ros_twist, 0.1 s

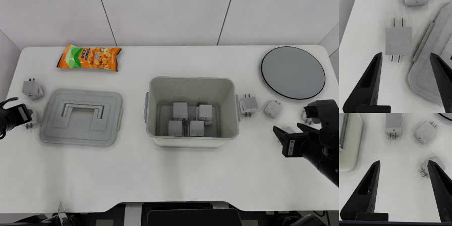R 244 -266 177, 71 7 -70, 10 -99 0, 60. L 312 472 90, 53 23 -82, 39 -92 0, 61. Camera 77 27 673, 38 0 -92, 0 -100 0

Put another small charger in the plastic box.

right_twist: {linear: {x: 0.000, y: 0.000, z: 0.000}, angular: {x: -0.01, y: 0.02, z: -0.01}}
right_gripper: {position: 0.061}
left_twist: {linear: {x: 0.033, y: 0.054, z: -0.061}, angular: {x: 0.00, y: -0.04, z: 0.05}}
left_gripper: {position: 0.062}
